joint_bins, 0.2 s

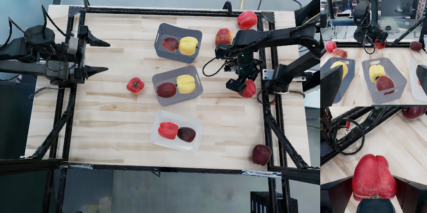R joints -19 88 46 -76 -23 17, -27 -321 79, -51 -29 -81, -71 68 20, 59. L joints 2 20 29 -19 2 1, 4 221 280, 1 -99 -16, -100 -1 0, 80. Camera -309 25 959, 21 1 -98, 3 -100 0

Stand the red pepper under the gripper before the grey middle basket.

133 109 116 156 130 108 55 128 128 128 128 128 128 255
